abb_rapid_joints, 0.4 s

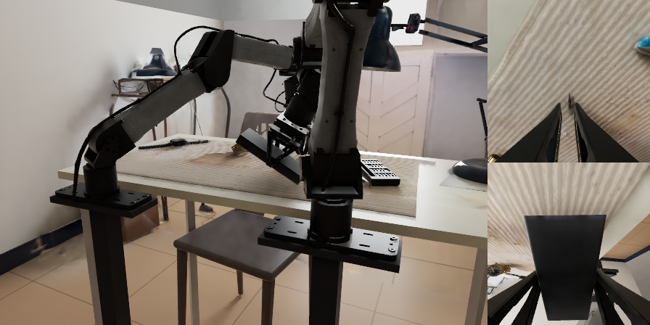R joints 22 77 45 -47 -26 108, 199 -71 72, 0 47 -88, -99 -10 -5, 71. L joints -32 151 142 -73 2 14, 452 -56 25, 10 -11 -99, -72 -69 0, 22. Camera -556 -332 279, 88 39 -27, 41 -91 0
T_ROB_R: MoveAbsJ [22.2,77.2,45.4,-47.1,-25.6,107.9], vmax, fine, tool0;
T_ROB_R: g_MoveTo 71.0;
T_ROB_L: MoveAbsJ [-31.8,150.7,141.9,-73.3,2.1,14.3], vmax, fine, tool0;
T_ROB_L: g_MoveTo 21.6;

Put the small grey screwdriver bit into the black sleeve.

T_ROB_R: g_MoveTo 30.1;
T_ROB_L: MoveAbsJ [-32.0,154.2,146.6,-76.2,1.7,14.7], vmax, fine, tool0;
T_ROB_L: g_MoveTo 20.6;
